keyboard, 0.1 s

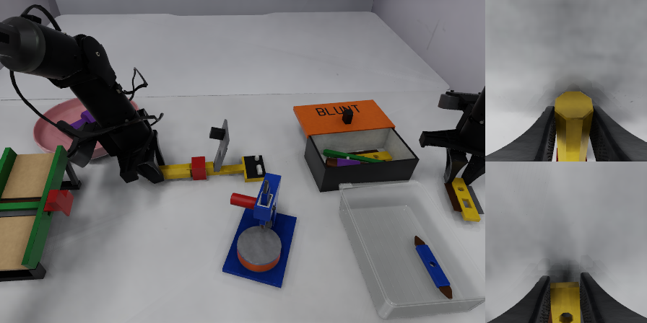R 375 403 407, 2 100 -1, 98 -2 -20, 22. L -153 408 424, 31 95 4, -11 -1 99, 25. Camera 427, 0 67 74, 100 0 0

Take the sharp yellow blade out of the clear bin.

R> d1 f1 w2 x22 L> x25
